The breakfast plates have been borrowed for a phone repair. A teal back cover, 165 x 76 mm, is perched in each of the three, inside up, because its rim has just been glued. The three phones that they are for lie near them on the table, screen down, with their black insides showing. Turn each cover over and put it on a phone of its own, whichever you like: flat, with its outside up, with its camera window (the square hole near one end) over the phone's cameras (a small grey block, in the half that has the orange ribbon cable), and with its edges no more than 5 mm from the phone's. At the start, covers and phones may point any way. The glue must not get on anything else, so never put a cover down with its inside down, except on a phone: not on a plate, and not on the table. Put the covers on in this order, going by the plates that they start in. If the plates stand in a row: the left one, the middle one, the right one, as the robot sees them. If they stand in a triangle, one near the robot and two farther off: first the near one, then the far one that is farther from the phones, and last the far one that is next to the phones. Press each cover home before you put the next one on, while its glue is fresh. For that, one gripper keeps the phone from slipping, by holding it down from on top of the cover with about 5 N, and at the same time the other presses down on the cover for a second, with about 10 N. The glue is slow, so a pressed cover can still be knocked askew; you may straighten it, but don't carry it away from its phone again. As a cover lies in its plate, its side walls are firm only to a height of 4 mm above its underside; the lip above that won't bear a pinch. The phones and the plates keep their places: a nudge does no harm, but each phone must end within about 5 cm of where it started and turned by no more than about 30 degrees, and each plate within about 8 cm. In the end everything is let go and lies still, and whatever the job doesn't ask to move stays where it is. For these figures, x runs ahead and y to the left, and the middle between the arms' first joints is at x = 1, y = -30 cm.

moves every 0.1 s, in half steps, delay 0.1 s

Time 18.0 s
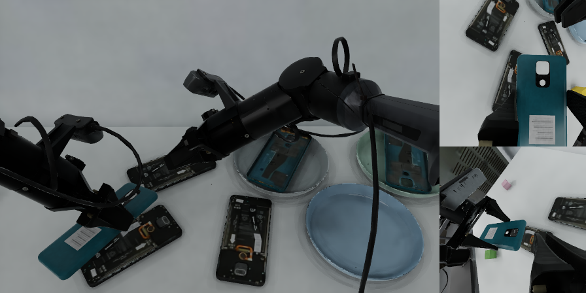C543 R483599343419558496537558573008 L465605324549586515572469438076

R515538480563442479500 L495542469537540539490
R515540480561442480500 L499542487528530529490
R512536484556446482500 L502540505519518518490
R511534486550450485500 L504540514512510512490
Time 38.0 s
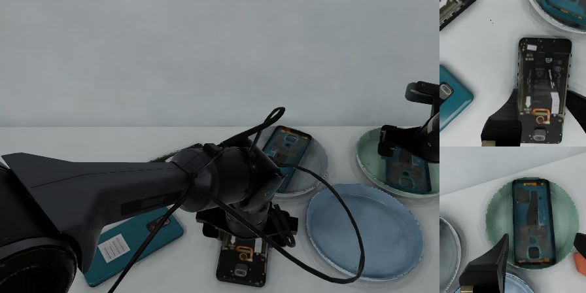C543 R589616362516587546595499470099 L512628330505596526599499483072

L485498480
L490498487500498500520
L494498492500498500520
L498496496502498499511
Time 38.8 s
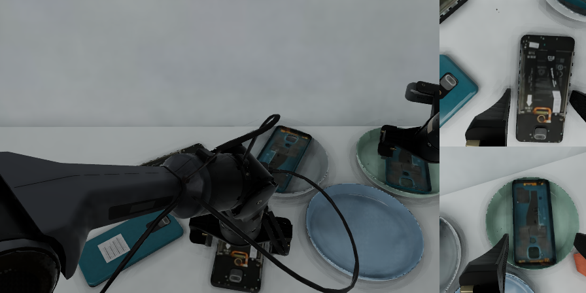C543 R589616362516587546595499470099 L510628328505597525599500484091

L498496496
L502472499
L503446503
L506434504498502501500
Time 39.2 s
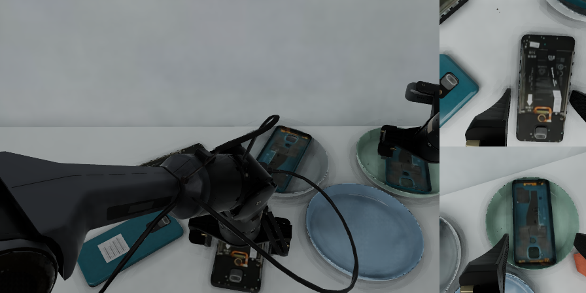C543 R589616362516587546595499470099 L510627328505597526599499484091

L510430507
L509450505
L504470500
L504482498
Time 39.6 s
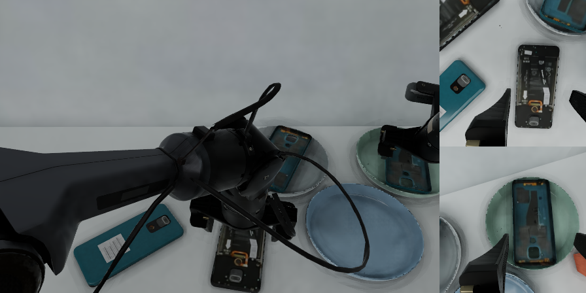C543 R589616362516587546595499470099 L511620329503597525599501483091

L502484499
L504484500
L504484500
L504484500
L504486500
L504486500
L504486500
L504486500
L503486501
L502486499
L502490499
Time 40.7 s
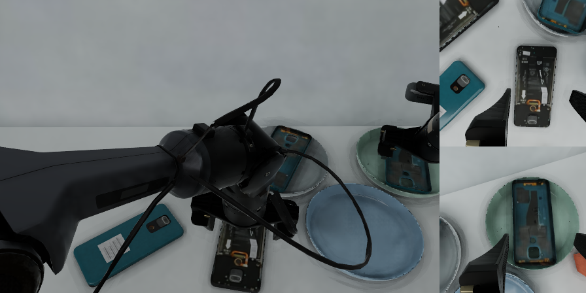C543 R589616362516587546595499470099 L511619329504597525599500483091

L500492500
L500494500
L500494500
L500494500
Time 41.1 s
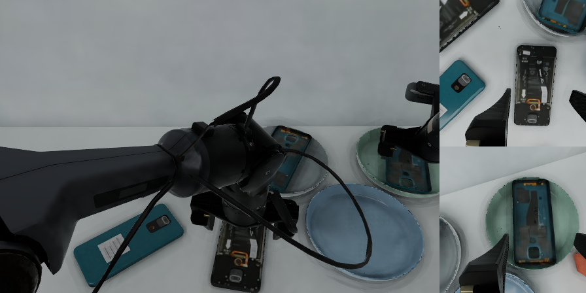C543 R589616362516587546595499470099 L511618329504597525599500483091

L500494500
L500494500
L500496500
hold
hold
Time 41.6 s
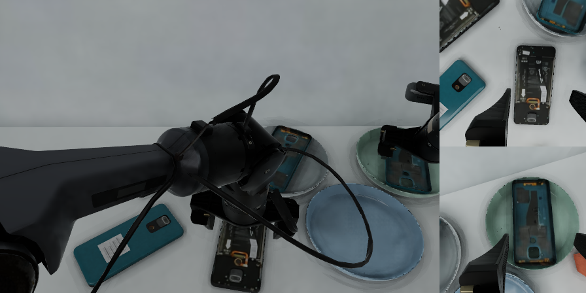C543 R589616362516587546595499470099 L511618329504597525599500483091

hold
R499522513502496504496
R499544529504494505500
R500550524503496503500
R497544519
R498524510
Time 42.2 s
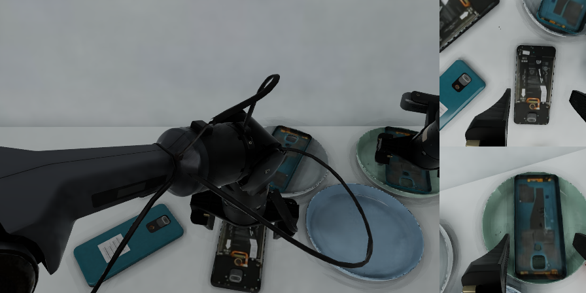C543 R589622365513587547596500472096 L511618329504597525599500483091

R499516507
R498508505
R498506501
R499504498
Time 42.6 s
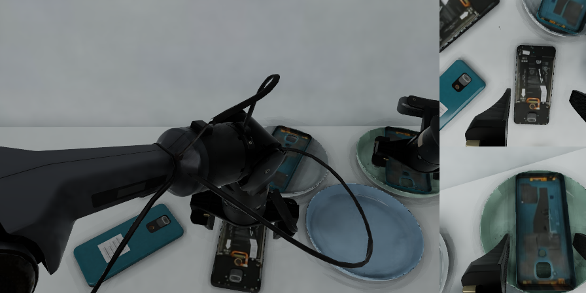C543 R589625366513587548596501472096 L511618329504597525599500483091

hold
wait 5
R498502501 L498492501499498498508
L496484500498496496508
R498502501500500500472 L489466494493492488505
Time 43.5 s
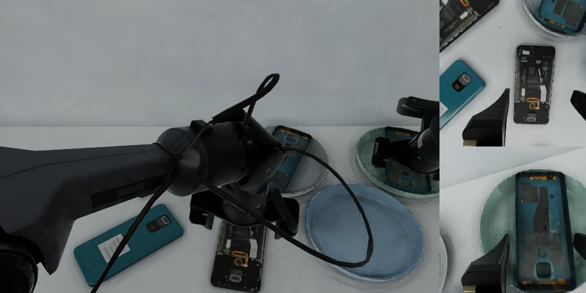C543 R589625366513587548596501472096 L511617329505597525599499483096

R496500502500500500472 L482452493488488481500
R496500502500500500485 L478452494480482474500
R496500502500500500492 L477460493476480469500
R496500502500500500492 L480472494471476465500
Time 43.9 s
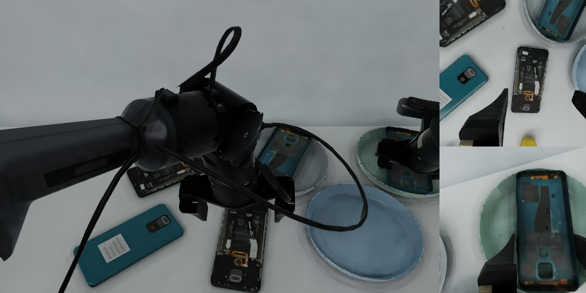C543 R589625366514587548596501472076 L509609329515597519599487491099

R496500502500500500492 L483476496470474461500
R496490502 L484478498469474459500
R496482500 L485478500469474459500
R478454490497504512490 L487476499469474459500
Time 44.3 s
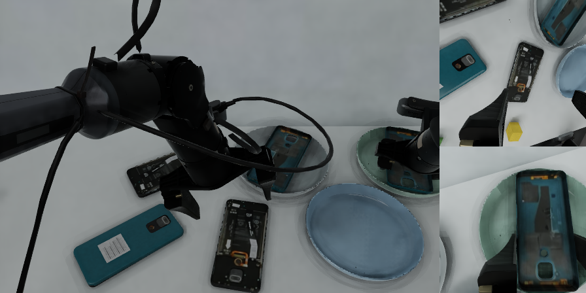C543 R589625366514587548596501472076 L506603330534594509593465510099

R461426480494508522490 L487474499468474457500
R421408465491516543490 L487474499468474457500
R393404455489522559490 L487472501468474457500
R368412444487526571490 L489472500468474457500
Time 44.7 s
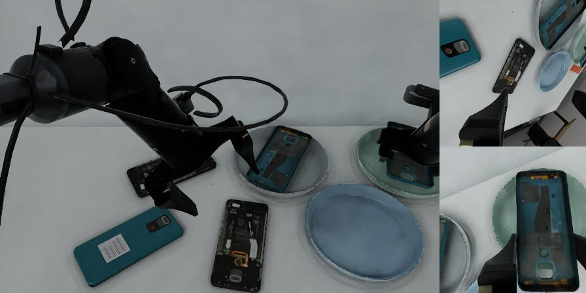C543 R584616361505590544593512465076 L504598332555584502579447531099

R359418437485526576490 L489472500470474456500
R357420434484526577490 L487470501470474456500
R359424428482526578490 L487470501469474455500
R359426428480528579490 L488468503469474455500
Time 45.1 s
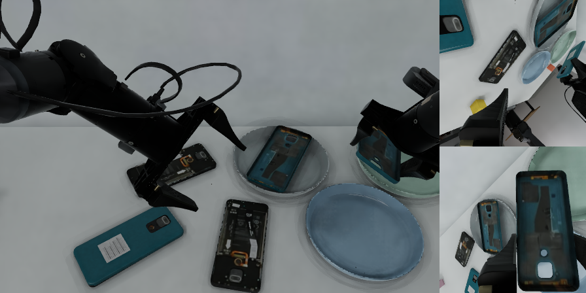C543 R563604353476589539575542450076 L501592333573568500559437551099

R359424428480528579490 L488468503469474455500
R358422429482526578490 L493468503470474456500
R359420428482526578490 L497468503471476458500
R361418432482528578490 L509474500477480467500
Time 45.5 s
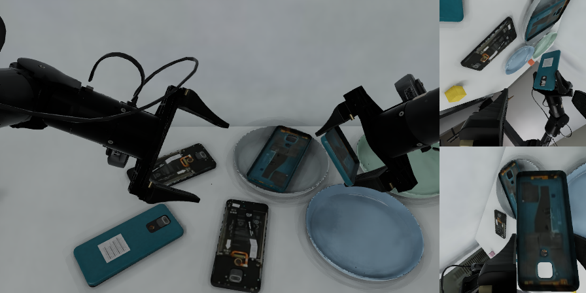C543 R541593341448577537544561434076 L499587334587549504533435569099

R365414437484530579490 L516480497482484473500
R383422447487526569490 L520486496487490480500
R399430455488522562490 L519492494488492483500
R425442468492516547490 L516496493491494489500
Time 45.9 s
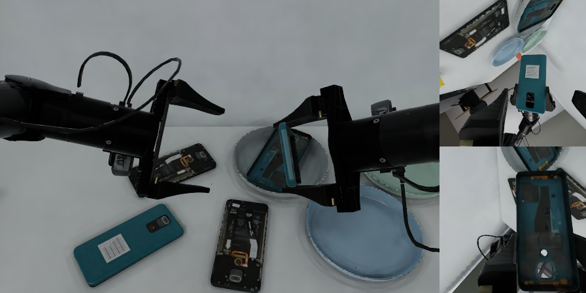C543 R521582331428557540508564424076 L501583335593537509517438576099

R443452475495514537490 L514500492492496492500
R462464484498510525490 L510504493
R475472487499506518490 L507506495
R483478492500502511490 L505508496
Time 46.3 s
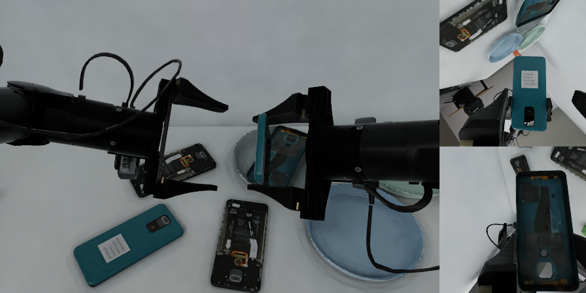C543 R513578328423546545490561421076 L503582335594533510513439578099

R489480494501500508490 L503508497
R490482493502498505490 L505508496
R493482494502498505490 L503508497
R493484494 L501506497
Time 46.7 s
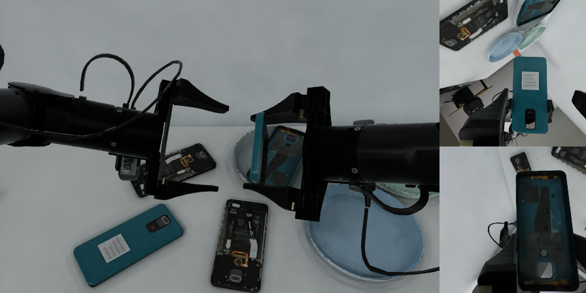C543 R512577328423544546488560421076 L503582335594533510513440579099

R493484494 L501506497
R493484494 L502506499
R493484494 L502506499
R493484494 L502506499
R491484495 L502506499
R491484495502498505490 L502506499
R493486494 L502506499
R493488494 L500504500
R493488494
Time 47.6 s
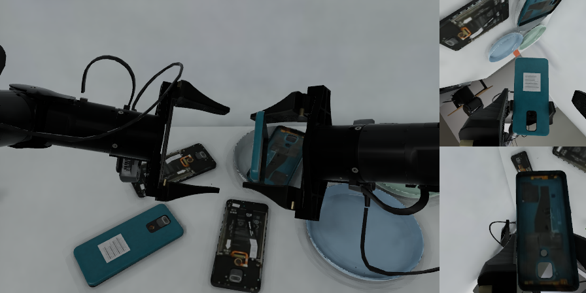C543 R512576328423544546487560421076 L503582334594533510513440579099

R494490496
R494488496
R494488496
R494490496
R494490496
R494488496
R494490496
R494488496
R494490496
R494488496 L537502495501502493496
R494488496 L573504492501502487500
R494488496 L577504490500502489500
R494490496 L558506492499502494500
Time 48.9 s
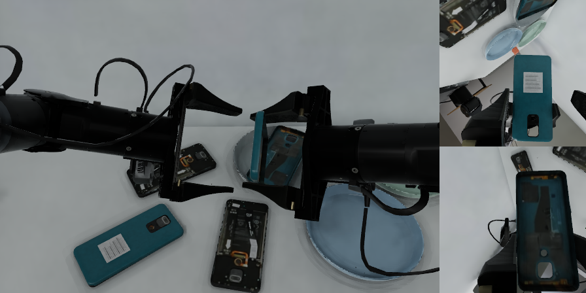C543 R512576328423544546487560421076 L509582333595529509511439578096

R494490496 L530504498
R496490495 L516502502
R496490495 L509500505
R496492495 L506500504
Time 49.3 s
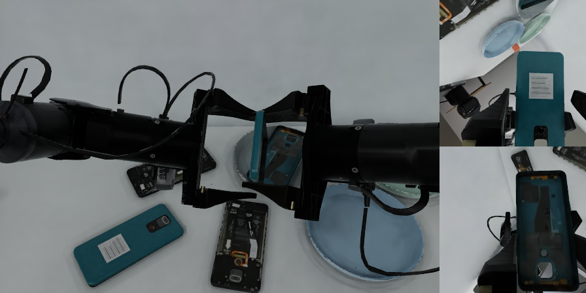C543 R512576328423543546487561421076 L515583332596528509511439579096

R495492498 L506500504
R495494498 L504498505
R497494497 L504498505
R496494495 L504498505
R494494496 L504498505
R494494496 L504498505
R497494497 L503498503
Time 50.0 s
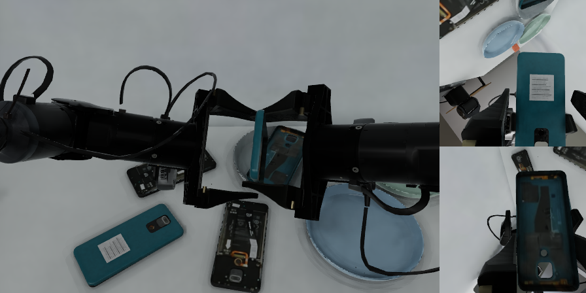C543 R512576327423543546487561422076 L515583333596528509511439579096

R497494497
R497494497
R494494496
R494494496
R497494497 L501500502
R497494497 L503502501
R497494497 L503502501500500500472
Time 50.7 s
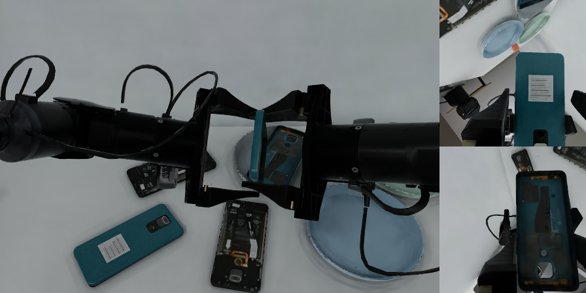C543 R512576327422543546487561422076 L515583333596528509511439578096

R497494497 L503502501500500500472
R497494497 L500500500500500500485
R496494495 L498498501500498500492
R494494496 L498500501500498500492
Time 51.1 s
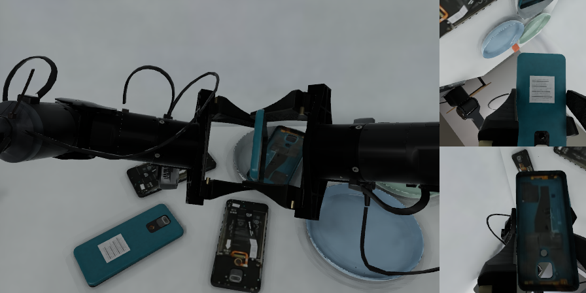C543 R512576328423543546487561422076 L516583333596528509511439578076

R496494495 L498500501500498500492
R497494497
R497494497
R496494495
R494494496
R494494496499498503524
R496494495499498503524
R496494495499498503516
R496494495 L500498496
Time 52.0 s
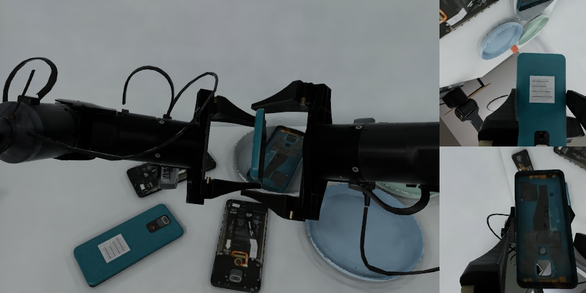C543 R512576328423543546487561422098 L516584334595528510509439579076

R497496497 L500496496
R495496498 L500496496
R497496497 L500496496
R497496497 L500496496
R497496497 L500496496
R503496497 L496500495502506504490
R512496497 L490504493506508508490
